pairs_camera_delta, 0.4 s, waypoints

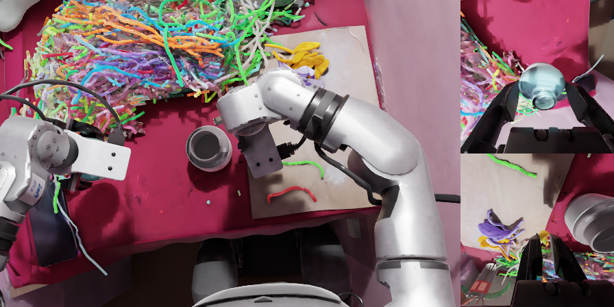R 35 -52 644, 10 1 99, -93 36 9, 15. L -224 12 613, 9 14 99, -19 97 -12, 67. Camera 718, -10 -13 -99

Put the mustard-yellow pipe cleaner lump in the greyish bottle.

R: position x=-53 y=+12 z=-45 rotation rx=+0.7 ry=-6.1 rz=-10.4 grip=-15 | L: position x=+0 y=+0 z=+0 grip=-13
